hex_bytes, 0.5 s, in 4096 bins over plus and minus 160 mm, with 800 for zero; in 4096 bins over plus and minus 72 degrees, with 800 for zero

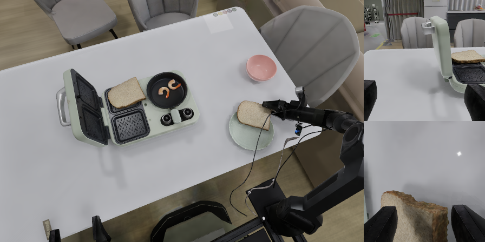R 365 741 352, -66 58 47, 63 77 -8, 49. L -260 587 -64, -31 6 95, 95 5 30, 83. Camera 784, 2 93 37, 100 -2 0

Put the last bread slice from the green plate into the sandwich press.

80080080080280480A889800800800800800800000
